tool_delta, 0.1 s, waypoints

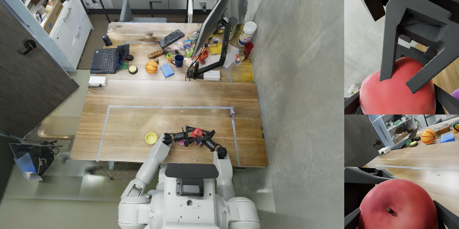R 159 1254 395, -69 9 72, 67 44 59, 69. L 149 1260 392, 98 -1 19, 13 77 -63, 71. Camera 1414, -1 92 39, 100 1 0

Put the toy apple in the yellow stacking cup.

R501501500499500501490 L502501501500500499491
